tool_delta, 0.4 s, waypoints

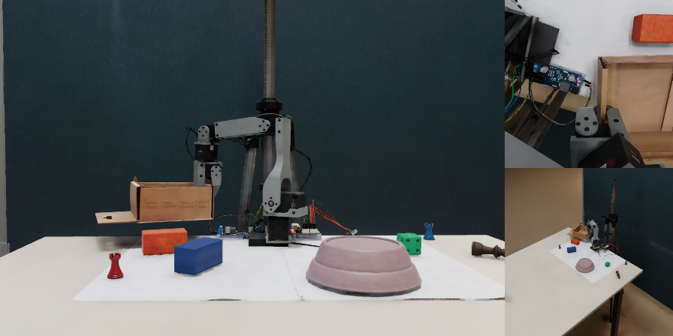R -64 80 692, -4 100 0, -94 -4 -33, 5. Camera 141, 0 5 100, 100 0 0

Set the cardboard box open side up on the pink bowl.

R481525424484467417495
